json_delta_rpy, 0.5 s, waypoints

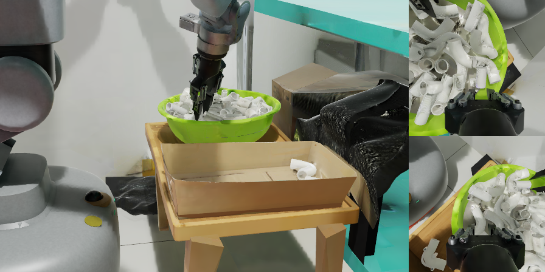R 395 102 94, -8 34 -94, 72 67 18, 31. L 428 292 90, -19 16 -97, -75 61 25, 26. Camera 186 -1129 477, 16 93 -33, 98 -17 0

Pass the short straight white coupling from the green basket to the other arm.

{"right": {"position": {"x": -2.6, "y": 4.7, "z": -11.4}, "rotation": {"roll": 0.2, "pitch": 0.3, "yaw": -0.3}, "grip": 0.29}, "left": {"position": {"x": -8.1, "y": -6.4, "z": -6.0}, "rotation": {"roll": 0.0, "pitch": 0.2, "yaw": -0.1}, "grip": 0.25}}
